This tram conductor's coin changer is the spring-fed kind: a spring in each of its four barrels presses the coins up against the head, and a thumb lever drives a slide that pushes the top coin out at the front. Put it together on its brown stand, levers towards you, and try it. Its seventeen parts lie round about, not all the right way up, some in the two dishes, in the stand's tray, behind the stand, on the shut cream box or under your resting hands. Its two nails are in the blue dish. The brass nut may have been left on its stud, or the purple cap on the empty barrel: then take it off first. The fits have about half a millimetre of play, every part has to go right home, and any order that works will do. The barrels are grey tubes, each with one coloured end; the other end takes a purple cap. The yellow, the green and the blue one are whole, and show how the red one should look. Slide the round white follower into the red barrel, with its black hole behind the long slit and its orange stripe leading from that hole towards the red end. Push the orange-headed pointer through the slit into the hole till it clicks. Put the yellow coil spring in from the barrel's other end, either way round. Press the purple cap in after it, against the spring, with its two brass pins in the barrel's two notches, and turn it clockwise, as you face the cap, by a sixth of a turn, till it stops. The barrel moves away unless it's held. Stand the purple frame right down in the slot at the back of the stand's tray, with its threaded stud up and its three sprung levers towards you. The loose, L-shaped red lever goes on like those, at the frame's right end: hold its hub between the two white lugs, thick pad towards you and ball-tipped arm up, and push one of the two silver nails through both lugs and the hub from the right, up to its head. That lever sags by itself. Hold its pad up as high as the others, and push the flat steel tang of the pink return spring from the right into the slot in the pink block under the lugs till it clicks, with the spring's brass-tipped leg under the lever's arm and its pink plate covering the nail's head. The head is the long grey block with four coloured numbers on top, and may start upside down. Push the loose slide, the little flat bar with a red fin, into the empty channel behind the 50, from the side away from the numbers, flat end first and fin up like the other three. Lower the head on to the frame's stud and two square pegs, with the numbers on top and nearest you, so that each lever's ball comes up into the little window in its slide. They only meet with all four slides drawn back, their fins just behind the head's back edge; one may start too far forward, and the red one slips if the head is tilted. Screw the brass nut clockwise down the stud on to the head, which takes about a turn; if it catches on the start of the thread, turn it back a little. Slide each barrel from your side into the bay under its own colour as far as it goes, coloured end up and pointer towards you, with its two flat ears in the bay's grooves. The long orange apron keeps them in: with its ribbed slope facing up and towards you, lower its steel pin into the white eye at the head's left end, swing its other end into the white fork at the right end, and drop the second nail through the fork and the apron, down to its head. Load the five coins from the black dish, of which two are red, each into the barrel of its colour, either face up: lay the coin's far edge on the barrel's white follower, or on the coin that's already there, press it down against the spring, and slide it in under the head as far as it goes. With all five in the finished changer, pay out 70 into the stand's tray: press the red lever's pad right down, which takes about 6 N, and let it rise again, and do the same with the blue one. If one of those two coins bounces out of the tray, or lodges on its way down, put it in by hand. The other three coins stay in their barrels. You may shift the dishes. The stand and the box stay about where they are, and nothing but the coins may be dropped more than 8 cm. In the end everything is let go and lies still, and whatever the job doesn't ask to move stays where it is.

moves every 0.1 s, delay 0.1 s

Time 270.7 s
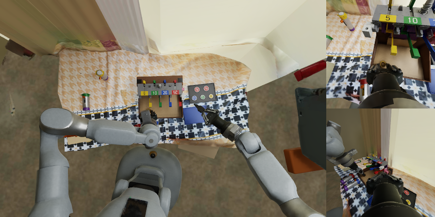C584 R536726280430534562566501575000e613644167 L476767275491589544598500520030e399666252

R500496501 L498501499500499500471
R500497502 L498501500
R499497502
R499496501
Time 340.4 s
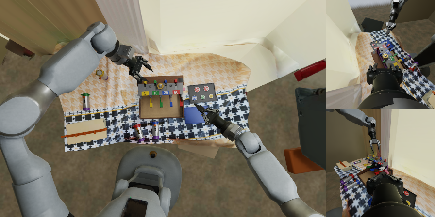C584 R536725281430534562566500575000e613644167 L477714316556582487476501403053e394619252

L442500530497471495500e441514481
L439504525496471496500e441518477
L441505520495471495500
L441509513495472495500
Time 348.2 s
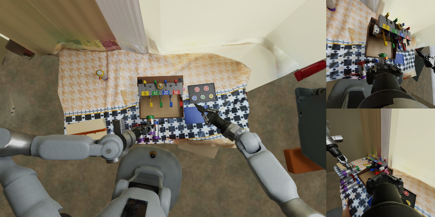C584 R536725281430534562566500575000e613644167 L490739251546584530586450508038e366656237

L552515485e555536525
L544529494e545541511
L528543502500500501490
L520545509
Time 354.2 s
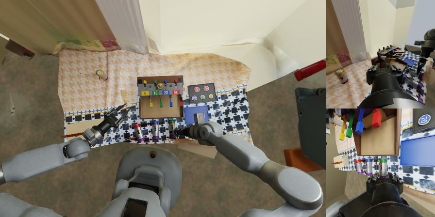C584 R512765244450587498586550507045e598636204 L455729278565533568572500431031e337647201

R498505498e492493510
R498504499e490490512
R500504500
R500503499500499500460
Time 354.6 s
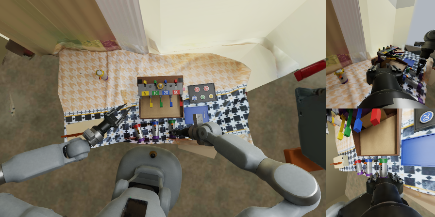C584 R511766244450587498586550506045e596635206 L455729278565533568572500431031e337647201

R500501499500500500460
R500501499500500500462
R501501499500500500462
R501501499500500500462
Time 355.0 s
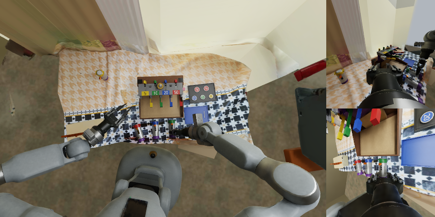C584 R511767244449586498586551506038e596634206 L455729278565533568572500431031e337647201

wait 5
R500488499
R500475499
R493454508511500501490
R487441515521500501490
R480439514526499502490
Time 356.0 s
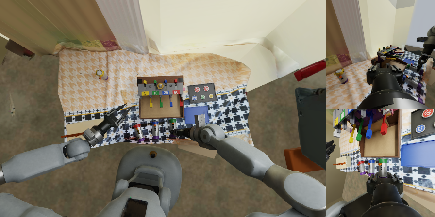C584 R511752247451586511587548512038e601629198 L455729278565533568572500431031e337647201

R478443515529499502490
R478460515530499503490
R478475515531499503490e512524481
R480492512530500502490e506535496
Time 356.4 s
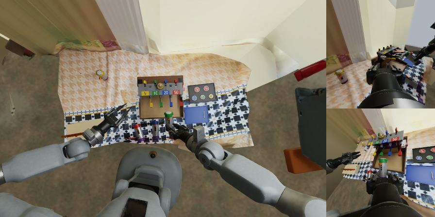C584 R504736256449571549586538535038e606629188 L455729278565533568572500431031e337647201

R479497512529500503490
R479501512529499503490
R481505513530500502490
R483516514529500501490e484564520
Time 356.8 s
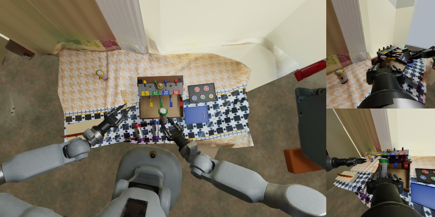C584 R496733264447538576585521549038e604647192 L455729278565533568572500431031e337647201

R483523514528500501490e482576509
R490524516524502501490
R490524514520501501490
R492516512515500501490e486547489
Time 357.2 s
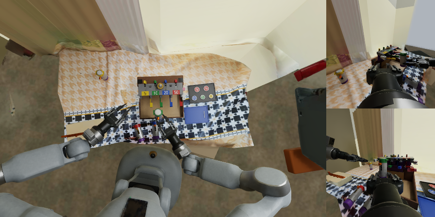C584 R490741268446506584584503554038e597670196 L455729278565533568572500431031e337647201

R496513509509500500490e493538480
R502505507505502500490
R502500505
R499496503
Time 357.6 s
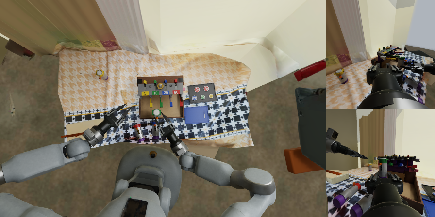C584 R489745270446500584584498554038e594681193 L455729278565533568572500431031e337647201

R498496503
R498496503
R498496502
R499496502
R499496503
R499496503
R499497502
R499497502
R499496503
R499496503
R498495508
R497493513501500502490
R496492515e499508492
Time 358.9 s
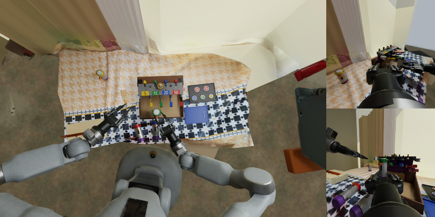C584 R489745272446500584584499554038e593682192 L455729278565533568572500431031e337647201

R497494515e500511487
R502497515
R502497515
R499495516e498508493
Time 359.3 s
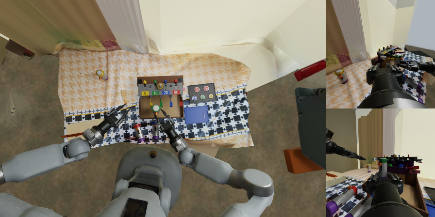C584 R489745277446499584584500554038e593685190 L455729278565533568572500431031e337647201

R498494516e498511489
R499495513
R499496508
R498496507
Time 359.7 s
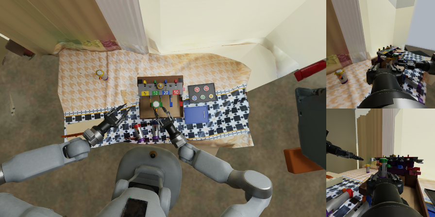C584 R488744281446499584584499554038e593688187 L455729278565533568572500431031e337647201

R498496508e498510490
R499495510e498512487
R500496508
R499496508
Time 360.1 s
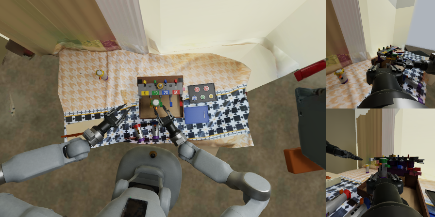C584 R488744283446499584584499554038e592690185 L455729278565533568572500431031e337647201

R498496508
R499495506e498506494
R499495504e499506493
R499496502
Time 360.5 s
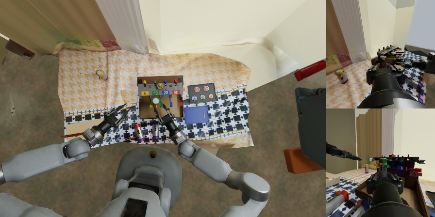C584 R488744285446499584584499554038e592691184 L455729278565533568572500431031e337647201

R499497502
R499496502
R499497501
R500497501
R500497502
R499497502
R499497501
R500497501
R500497501
R499497501
R499497501
R499497501
R499497501
R499497502
R500498501
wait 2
R499498501501499500490
R499498502
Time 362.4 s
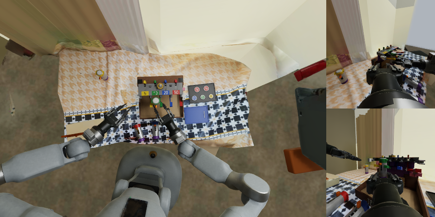C584 R488744285446498584584499554038e592692183 L455729278565533568572500431031e337647201

R500499504
R500499505e497507492
R500499505e497509490
R501500505
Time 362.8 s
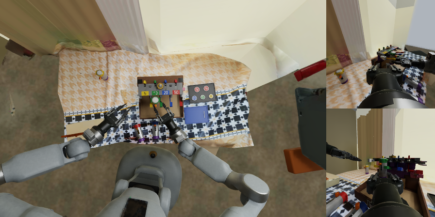C584 R487743286445498584584499555038e591693182 L455729278565533568572500431031e337647201

R501501503
hold
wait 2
R500501503
R500502504
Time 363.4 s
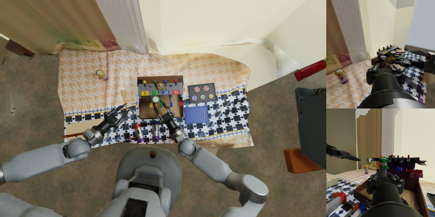C584 R488744287445498584584499555038e591694181 L455729278565533568572500431031e337647201

R500501504
R500500505e497506494
R500499506e497508492
R500500506
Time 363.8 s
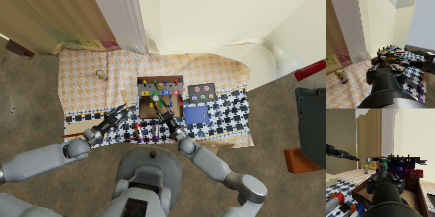C584 R488744289445498584584499555038e590695181 L455729278565533568572500431031e337647201

R500501506
R500500506
R501499505
R501499504e498504496
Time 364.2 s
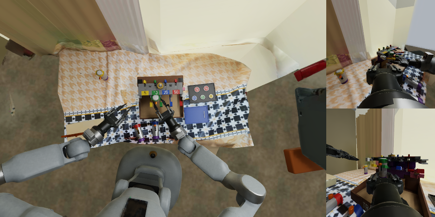C584 R487744290445498584584499555038e589697180 L455729278565533568572500431031e337647201

R500499503e498504496
R501499502
R500499502
R500499502
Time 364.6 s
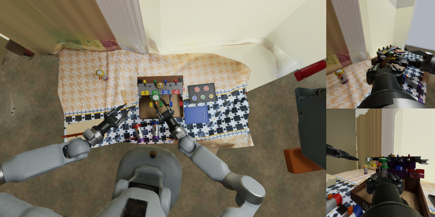C584 R487744290445498583583499555038e589697179 L455729278565533568572500431031e337647201

R501499502
R501499502
R500499502
R500499502
R501500502
R501500502
R500499502
R500500500498501499490
R501500498497501498490
R501500495497500498490
R500499494497500499490
R499499496e502501493
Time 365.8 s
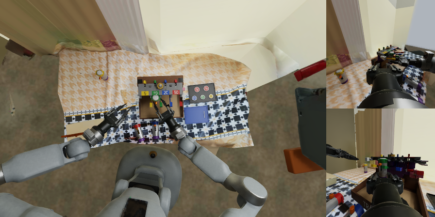C584 R488744289446503584584499554038e590696178 L455729278565533568572500431031e337647201

R499499498e500503494
hold
hold
hold
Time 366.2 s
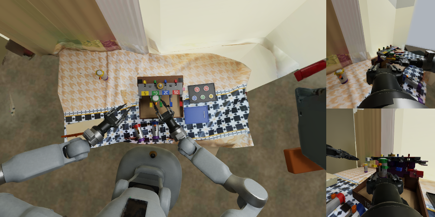C584 R488744289446503584584499554038e590696177 L455729278565533568572500431031e337647201

hold
hold
R500501500
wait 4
R500500501
R499499501
R499499503
R500499505
R500498505
R499499505
R499499504e497504498
R500499503e498504497
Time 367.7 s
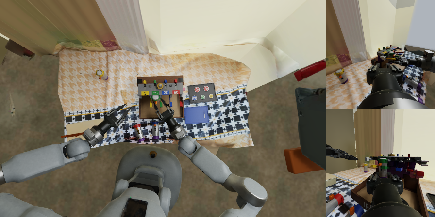C584 R488744291446503584584499554038e590697178 L455729278565533568572500431031e337647201

hold
hold
hold
R499499503
R499499505
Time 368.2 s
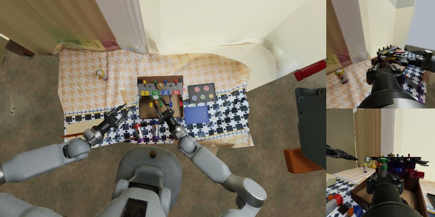C584 R488744291446503584584499554038e589698177 L455729278565533568572500431031e337647201

R500499504
R499499505
R499499506
R499498505
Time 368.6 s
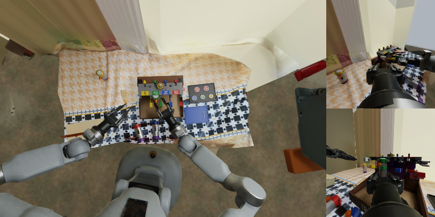C584 R487744293446503584584499554038e589698178 L455729278565533568572500431031e337647201

R500499502
Re499503497
hold
hold
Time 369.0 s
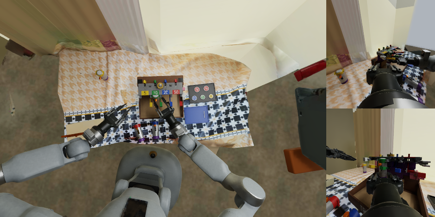C584 R487744293446503584584499554038e588698178 L455729278565533568572500431031e337647201

hold
hold
R499499501500500500514
R499499501500500500510
R500499500500500500509
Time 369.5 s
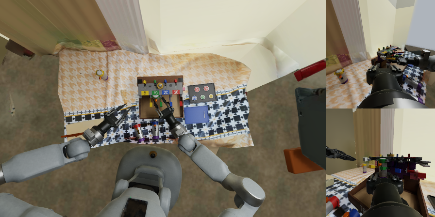C584 R487744294446503584584499554045e588699177 L455729278565533568572500431031e337647201

R501501499
R500502499
R501502499
R501502499
R501502499
R501502499
R505503491
R510504484
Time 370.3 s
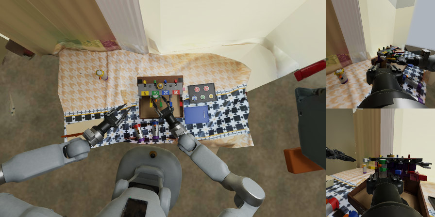C584 R488743293446502584584499554047e589698176 L455729278565533568572500431031e337647201

R515505474
R517504468
R513507467491500500506e517488471
R507509468484500500506e518484473
